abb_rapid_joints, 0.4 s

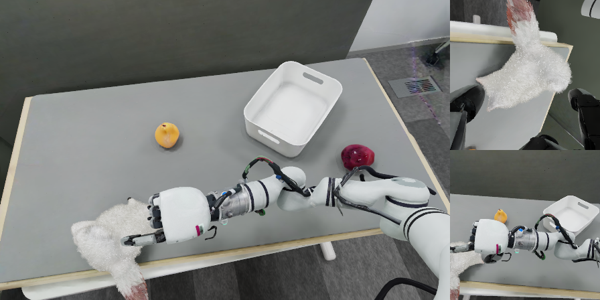R joints 34 -58 -151 81 -6 45 27, 274 366 156, 25 66 -71, -7 75 66, 93, tips 28 12 151, 27 136 163, 0 67 90, -19 65 80, -38 66 75. Camera 88 271 758, 47 -16 -87, -32 -95 0
MoveAbsJ [34.1,-57.8,-151.0,80.6,-6.4,44.9,27.1], vmax, fine, tool0;
g_MoveTo 93.0;
Set_thumb [27.8,12.3,151.3];
Set_index [26.8,135.7,162.6];
Set_middle [-0.2,67.1,89.5];
Set_ring [-18.9,65.1,80.0];
Set_little [-38.1,65.6,75.5];

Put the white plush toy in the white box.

MoveAbsJ [43.9,-62.2,-159.4,79.2,-15.8,45.7,28.4], vmax, fine, tool0;
